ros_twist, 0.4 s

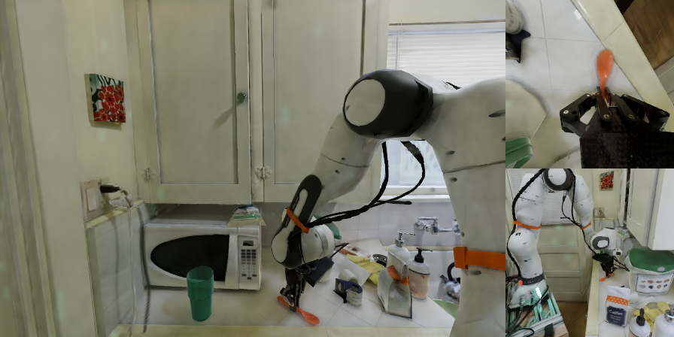R 475 -65 15, 0 0 -100, -26 97 0, 15. Camera 14 372 552, 85 -51 -11, -52 -86 -1

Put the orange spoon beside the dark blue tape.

twist: {linear: {x: -0.045, y: -0.019, z: 0.078}, angular: {x: 0.00, y: 0.00, z: 0.10}}
gripper: {position: 0.000}
